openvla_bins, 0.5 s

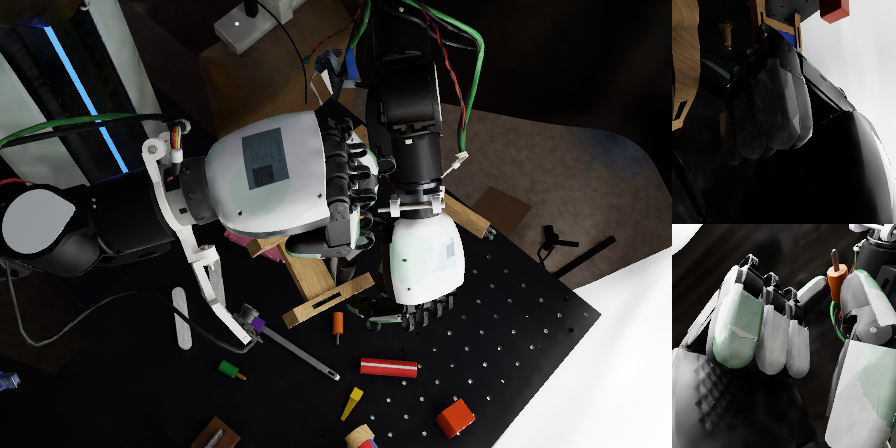R 14 -20 614, 51 -23 83, -79 27 56, 10, tips 39 89 67, 39 54 71, 24 75 5, 40 72 -8, 55 70 -20. L 12 76 811, -78 46 42, 47 88 -9, 14, tips 19 -91 79, 18 -50 80, 14 -73 18, 31 -73 7, 48 -74 -3. Camera 913, 0 -41 -91

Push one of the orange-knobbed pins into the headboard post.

114 121 175 123 95 109 1 128 128 128 128 128 128 128 128 128 128 128 128 128 128 128 128 128 128 128 128 128 0 128 128 128 128 128 128 128 128 128 128 128 128 128 128 128
